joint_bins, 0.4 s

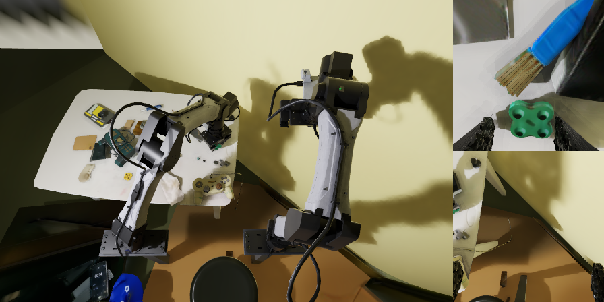R joints -12 77 99 -84 -7 -11, 278 -265 312, 47 3 -88, 1 -100 -3, 94. L joints -36 135 109 -65 0 -73, 365 -31 15, -2 1 -100, 61 -79 -2, 46. Camera -137 -45 862, 49 -3 -87, -1 -100 3

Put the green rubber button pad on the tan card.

128 128 128 128 128 128 255 128 130 129 127 128 128 110
